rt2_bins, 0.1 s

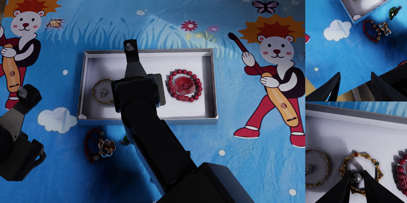R 629 25 16, 51 10 -86, 20 -98 1, 22. L 450 201 119, 22 -12 -97, -49 -87 0, 52. Camera 292 -60 681, 42 7 -90, 6 -100 -5

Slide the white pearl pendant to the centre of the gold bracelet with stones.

0 128 127 128 128 128 128 200 128 128 128 128 128 128 122
